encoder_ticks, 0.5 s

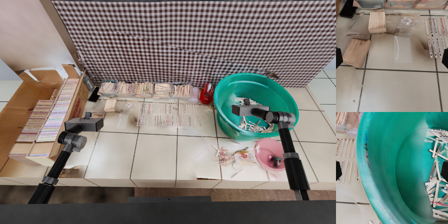R joints 109 -77 -88 -77 17 52 -6, 695 -421 380, 71 0 -71, 0 -100 0, 82. L joints -81 -88 102 -101 13 46 -16, 639 418 363, 74 1 -67, -2 -100 -4, 82. Torso joints 530. Base. Camera 144 -1 1140, 56 0 -83, -1 -100 -1
3285,1175,1049,1170,2237,2638,1975,82,1128,1051,3213,894,2200,2572,1868,82,530,0,0,2048

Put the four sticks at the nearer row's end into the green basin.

3285,1175,1049,1170,2237,2638,1975,82,1128,1051,3213,894,2200,2571,1868,82,530,24,-8,2047
